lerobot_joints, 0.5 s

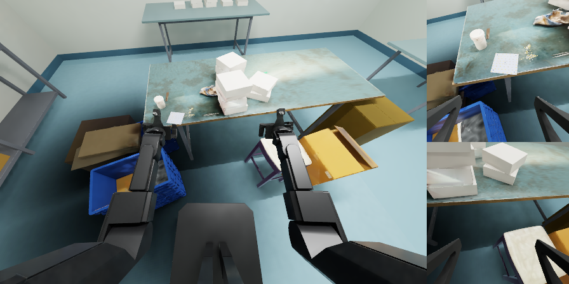R joints -6 8 0 -85 0 0 34, 612 -272 159, 85 -10 -52, -3 -99 13, 99. L joints 6 -7 1 86 -1 1 -35, 606 275 154, 83 12 -54, 4 -99 -14, 99. Torso joints 0. Base. Camera 217 23 672, 50 0 -87, 0 -100 0
{"right_j1.pos": -6.3, "right_j2.pos": 7.9, "right_j3.pos": -0.4, "right_j4.pos": -85.4, "right_j5.pos": -0.1, "right_j6.pos": -0.4, "right_j7.pos": 33.8, "right_grip.pos": 99, "left_j1.pos": 5.7, "left_j2.pos": -7.5, "left_j3.pos": 0.7, "left_j4.pos": 85.6, "left_j5.pos": -0.9, "left_j6.pos": 1.0, "left_j7.pos": -34.9, "left_grip.pos": 99, "t1.pos": 0.0, "forward.pos": 0.0, "left.pos": 0.0, "turn_left.pos": 0.0}

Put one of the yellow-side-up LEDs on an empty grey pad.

{"right_j1.pos": -6.3, "right_j2.pos": 7.9, "right_j3.pos": -0.4, "right_j4.pos": -85.3, "right_j5.pos": -0.1, "right_j6.pos": -0.4, "right_j7.pos": 33.8, "right_grip.pos": 99, "left_j1.pos": 5.7, "left_j2.pos": -7.5, "left_j3.pos": 0.7, "left_j4.pos": 85.6, "left_j5.pos": -0.9, "left_j6.pos": 1.0, "left_j7.pos": -34.9, "left_grip.pos": 100, "t1.pos": 0.0, "forward.pos": 25.6, "left.pos": -3.2, "turn_left.pos": -0.7}
